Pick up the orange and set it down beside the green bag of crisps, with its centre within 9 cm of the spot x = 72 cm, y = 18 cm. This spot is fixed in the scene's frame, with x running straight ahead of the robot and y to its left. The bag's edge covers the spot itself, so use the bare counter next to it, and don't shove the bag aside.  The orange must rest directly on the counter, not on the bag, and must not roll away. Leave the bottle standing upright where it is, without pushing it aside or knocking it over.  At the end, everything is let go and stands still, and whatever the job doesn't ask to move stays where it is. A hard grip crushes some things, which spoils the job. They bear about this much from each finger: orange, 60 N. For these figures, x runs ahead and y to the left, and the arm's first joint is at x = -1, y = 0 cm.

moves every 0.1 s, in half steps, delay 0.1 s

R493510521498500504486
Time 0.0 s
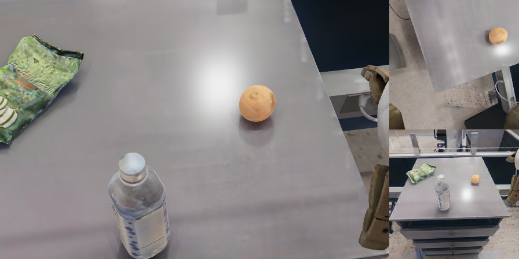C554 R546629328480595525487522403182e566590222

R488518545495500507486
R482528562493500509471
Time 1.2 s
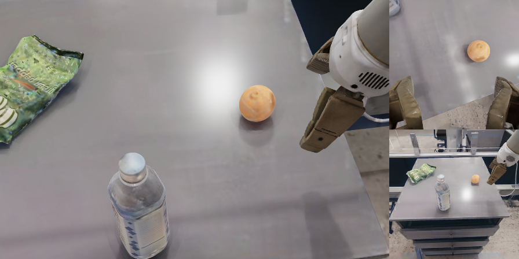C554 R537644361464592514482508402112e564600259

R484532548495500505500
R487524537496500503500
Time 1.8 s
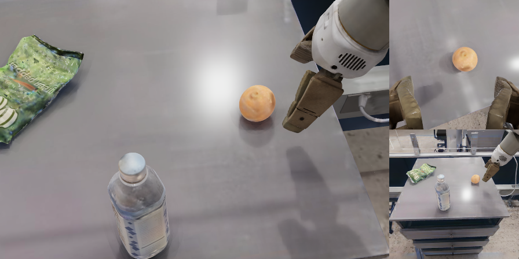C554 R535649371460591511482504402112e561605271

R494510513500500502500
R493508511
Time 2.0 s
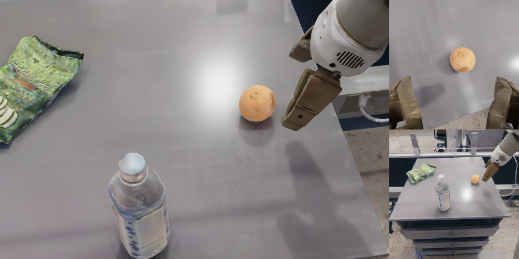C554 R534651372460591511482503402112e560605272

R496506512
R496504512498500502500
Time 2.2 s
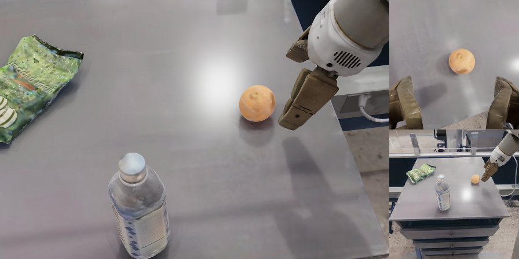C554 R534651373459591511482503402112e560606273

R495504511
R497506510e485498508
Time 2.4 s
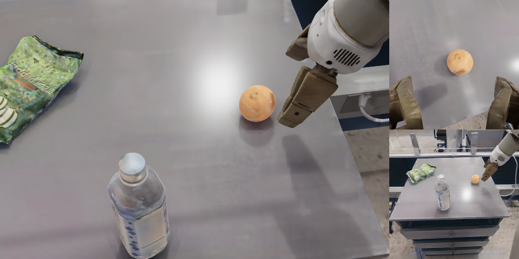C554 R534651374459591510482503402112e559606275

R498504504e488494502
hold
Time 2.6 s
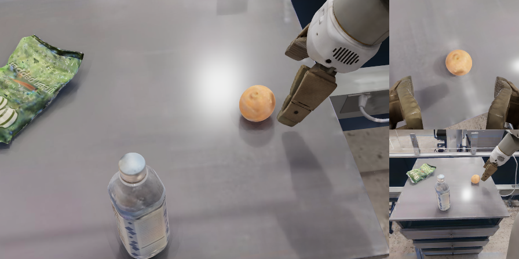C554 R534652375459591509482502402112e559606276

hold
hold
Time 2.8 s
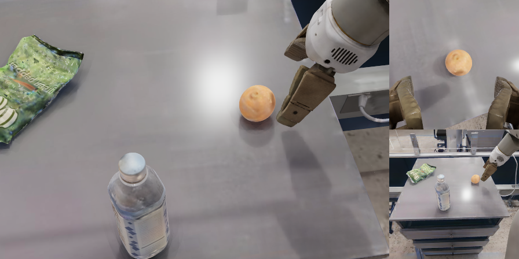C554 R533652375459591510482502402112e558606276

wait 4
R484522512500502500494
R469544524500502502494
R471540519
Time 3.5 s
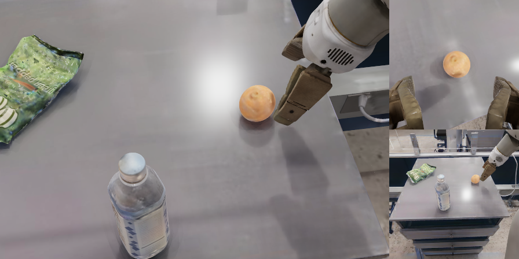C554 R531655377458590511481503402107e558607277

R474546515498500500495
R472556517498502500495
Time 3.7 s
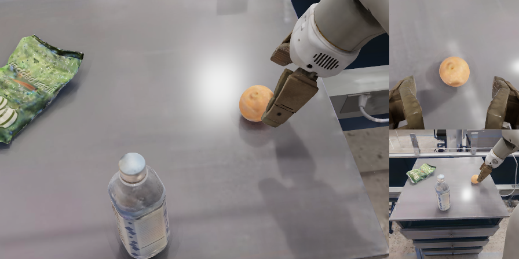C554 R528659379458590511481503402105e557607278

R477544509
R483534504
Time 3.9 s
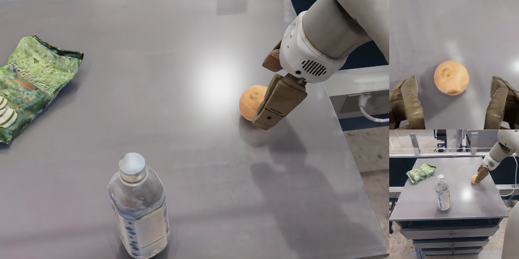C554 R525664380458590510481502402102e556608279

R485532504
R490522501498500500460
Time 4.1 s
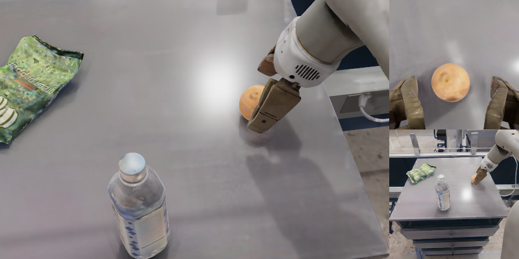C554 R524667381458590510480502402102e556608279

R496508499498500500460
R500502500500500500460
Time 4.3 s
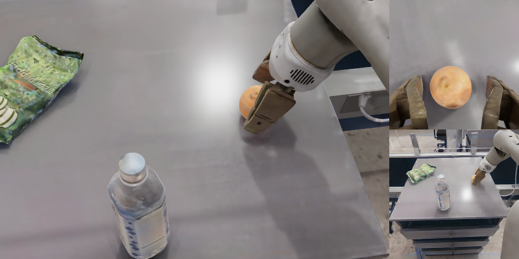C554 R524668381458590510480502402069e556608280

R500502500500500500460
R500502500500500500460
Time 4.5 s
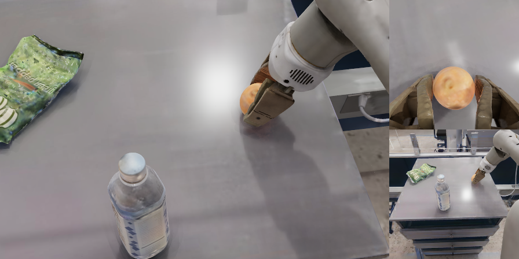C554 R523668381458590510480502402050e556608280

R502502500500500500460
R502502500500500500460
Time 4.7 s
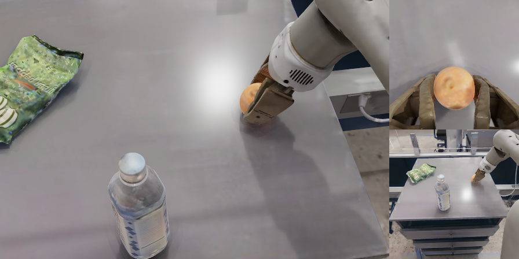C554 R523668381458590510481502402049e556608280

R502500500500500500460
hold
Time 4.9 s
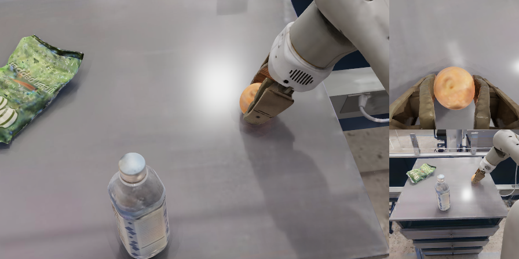C554 R523668381458590510481502402049e556608280

R496480499
R492458499
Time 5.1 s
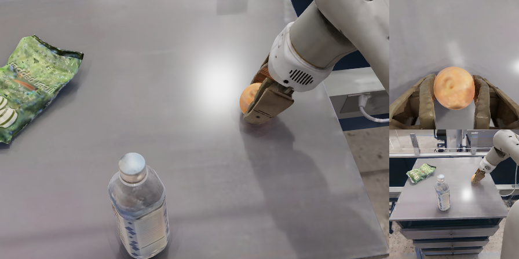C554 R523667380458590510481501402049e556608280

R466442500
R444438499
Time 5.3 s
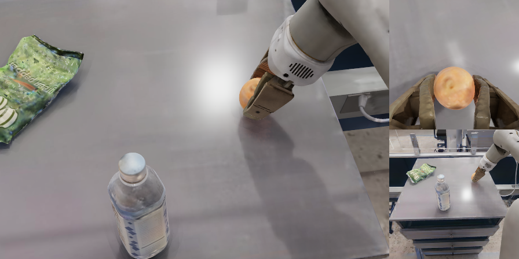C554 R521662381458590510480501402049e554608280

R456462498
R484484498
